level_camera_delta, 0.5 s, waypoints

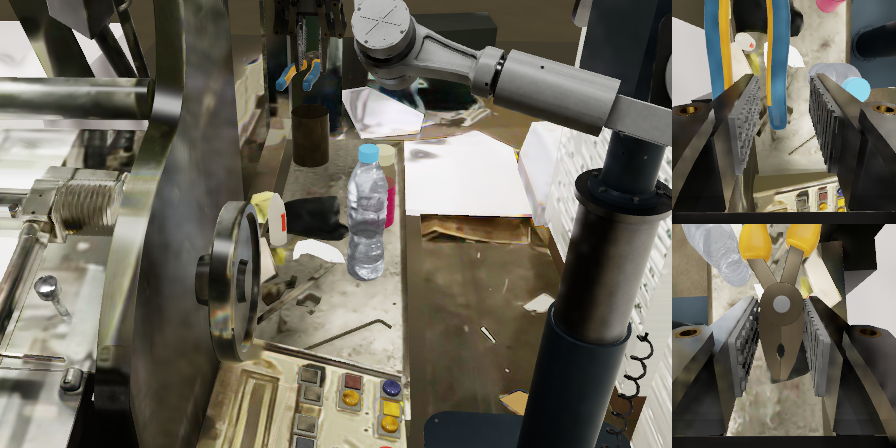R -37 372 1083, -4 89 -46, -99 1 11, 24. L -34 335 945, 2 99 15, 99 0 -13, 28. Camera 699, 0 55 84, 100 0 0

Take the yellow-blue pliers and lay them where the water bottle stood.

R500495499499499501476 L508440448519474507501
